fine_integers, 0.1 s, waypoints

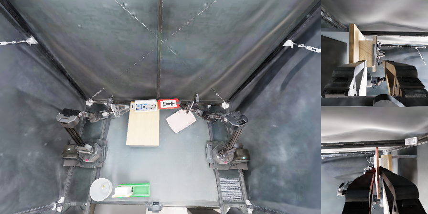R 361 -153 144, 45 89 -2, -3 -1 -100, 3. L 313 226 141, 33 -94 -2, 2 -1 100, 31. Camera -164 1 1135, 44 -2 -90, 1 -100 3
36142,-15326,14428,-15555,3814,-3456,278,31324,22604,14138,15713,2786,2451,3061

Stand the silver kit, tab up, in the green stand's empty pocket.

36065,-15243,14435,-15561,3818,-3486,0,31966,21461,14255,15706,2734,2501,2962
